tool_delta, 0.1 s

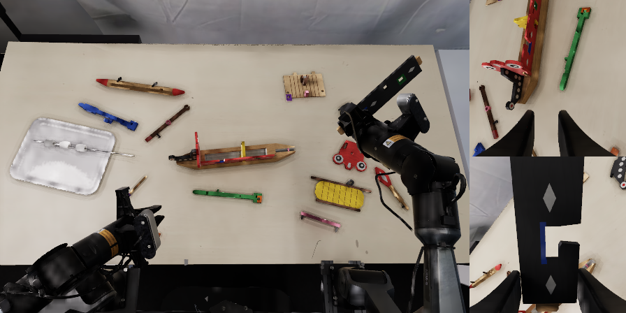R 254 634 303, -23 70 68, 65 63 -43, 43. L -153 726 135, 48 69 54, 20 51 -84, 16. Camera 933, 2 94 34, 100 -2 0

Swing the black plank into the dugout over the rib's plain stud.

R490474493508496506457 L502500503499499509501
